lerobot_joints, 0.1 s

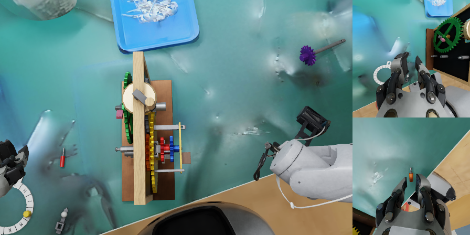R joints -50 -28 3 -118 94 48 -64, 221 -281 19, 15 -21 -97, -82 -58 0, 22. L joints 38 0 -17 -124 -6 12 -20, 383 283 231, 55 -35 -76, -26 -93 25, 15. Camera 233 5 946, 17 -5 -98, -30 -96 0
{"right_j1.pos": -50.4, "right_j2.pos": -27.6, "right_j3.pos": 3.4, "right_j4.pos": -117.9, "right_j5.pos": 94.2, "right_j6.pos": 47.8, "right_j7.pos": -63.8, "right_grip.pos": 19, "left_j1.pos": 37.8, "left_j2.pos": -0.1, "left_j3.pos": -17.0, "left_j4.pos": -124.0, "left_j5.pos": -5.8, "left_j6.pos": 12.0, "left_j7.pos": -20.4, "left_grip.pos": 13}

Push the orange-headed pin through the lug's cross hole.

{"right_j1.pos": -50.5, "right_j2.pos": -28.3, "right_j3.pos": 3.3, "right_j4.pos": -117.0, "right_j5.pos": 94.2, "right_j6.pos": 47.3, "right_j7.pos": -63.7, "right_grip.pos": 19, "left_j1.pos": 37.8, "left_j2.pos": -0.1, "left_j3.pos": -17.0, "left_j4.pos": -124.0, "left_j5.pos": -5.8, "left_j6.pos": 12.0, "left_j7.pos": -20.4, "left_grip.pos": 13}
